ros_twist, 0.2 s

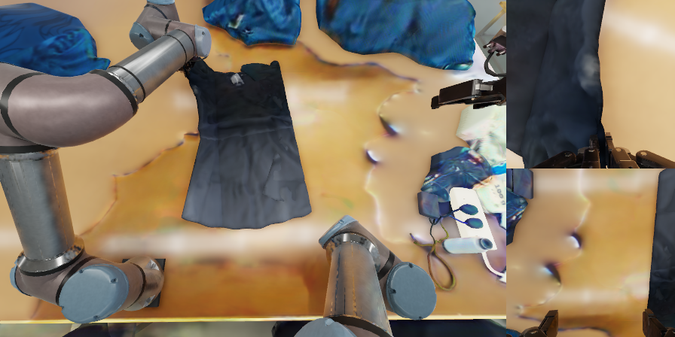R 374 -430 408, 45 1 -89, 2 100 2, 88. L 800 281 101, 9 4 -99, -37 93 1, 9. Camera 77 1 759, 39 -1 -92, -1 -100 0

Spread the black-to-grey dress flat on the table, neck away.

right_twist: {linear: {x: 0.000, y: 0.000, z: 0.000}, angular: {x: 0.00, y: 0.00, z: 0.00}}
right_gripper: {position: 0.088}
left_twist: {linear: {x: 0.018, y: 0.018, z: -0.051}, angular: {x: -0.04, y: 0.10, z: -0.01}}
left_gripper: {position: 0.000}
